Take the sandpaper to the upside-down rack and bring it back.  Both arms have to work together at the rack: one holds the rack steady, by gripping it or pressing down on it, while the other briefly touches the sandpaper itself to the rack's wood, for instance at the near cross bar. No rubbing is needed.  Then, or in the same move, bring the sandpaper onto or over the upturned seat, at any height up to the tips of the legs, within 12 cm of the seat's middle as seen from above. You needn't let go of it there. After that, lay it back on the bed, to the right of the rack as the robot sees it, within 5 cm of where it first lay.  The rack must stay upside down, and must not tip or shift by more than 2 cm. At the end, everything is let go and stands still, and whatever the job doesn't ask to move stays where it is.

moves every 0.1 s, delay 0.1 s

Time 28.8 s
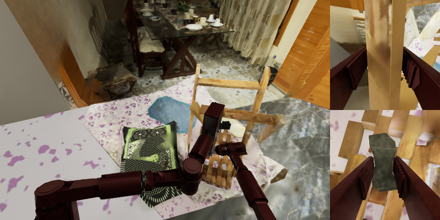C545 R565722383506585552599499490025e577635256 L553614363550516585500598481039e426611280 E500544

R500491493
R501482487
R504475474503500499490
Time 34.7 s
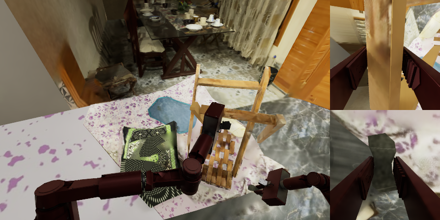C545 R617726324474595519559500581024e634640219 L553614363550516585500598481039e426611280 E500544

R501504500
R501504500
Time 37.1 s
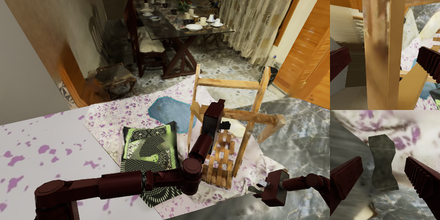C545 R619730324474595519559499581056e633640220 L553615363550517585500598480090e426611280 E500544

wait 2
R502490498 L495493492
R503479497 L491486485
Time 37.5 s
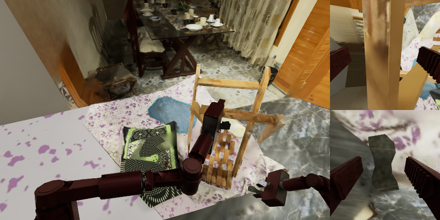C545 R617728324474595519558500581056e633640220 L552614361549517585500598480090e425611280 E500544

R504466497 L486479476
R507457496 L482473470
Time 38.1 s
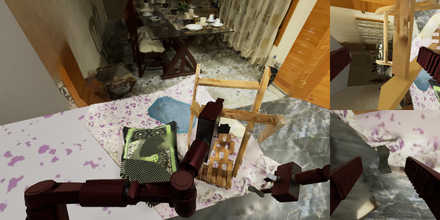C545 R620707324473594520558499581056e639637217 L545600347550516585500598481090e419613280 E500544

Le498496504
hold
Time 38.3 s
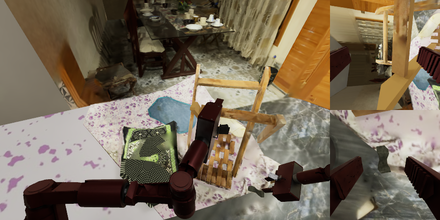C545 R620707323473594520558499581056e639637217 L544601348549517585500598481090e419612281 E500544

hold
hold
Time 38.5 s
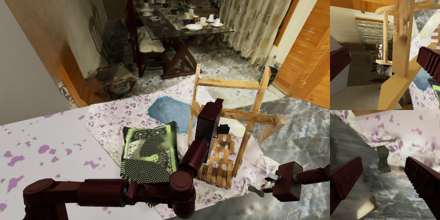C545 R620707323473594520558499581056e639637217 L544601348549517585500598481090e418612281 E500544

hold
hold
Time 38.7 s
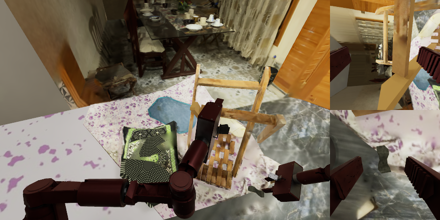C545 R620707323473594520558499581056e639637217 L544601348549517585500598481090e418612281 E500544

hold
hold
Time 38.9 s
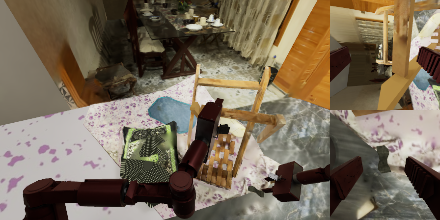C545 R620707323473594520558499581056e639637217 L544601348549517585500598481090e418612281 E500544

hold
hold
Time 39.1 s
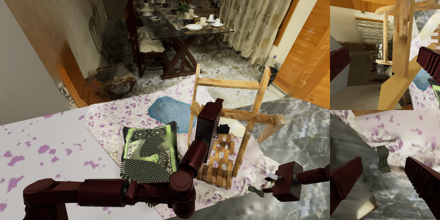C545 R620707323473594520558499581056e639637217 L544601348549517585500598481090e418612281 E500544

hold
hold
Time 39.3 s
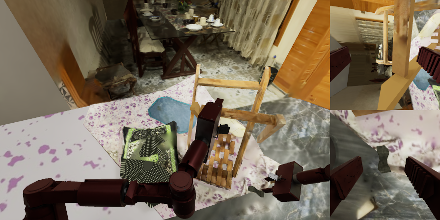C545 R620707323473594520558499581056e639637217 L544601348549517585500598481090e418612281 E500544

hold
hold
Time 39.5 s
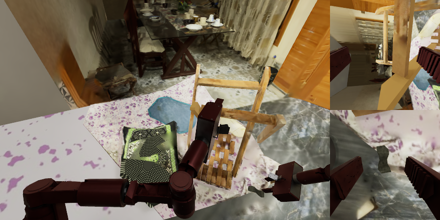C545 R620707323473594520558499581056e639637217 L544601348549517585500598481090e418612281 E500544

done
